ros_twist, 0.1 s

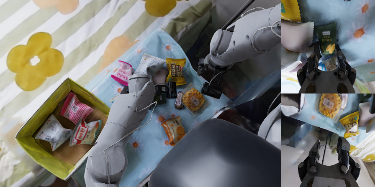R 255 -346 150, -5 7 -100, 87 50 -1, 55. L 339 -127 13, -9 -15 -98, -80 60 -2, 46. Camera 223 29 1179, 14 -12 -98, -66 -75 0

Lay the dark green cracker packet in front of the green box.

right_twist: {linear: {x: 0.000, y: 0.000, z: 0.000}, angular: {x: 0.00, y: 0.00, z: 0.00}}
right_gripper: {position: 0.056}
left_twist: {linear: {x: -0.019, y: 0.009, z: 0.021}, angular: {x: 0.00, y: 0.00, z: 0.00}}
left_gripper: {position: 0.041}
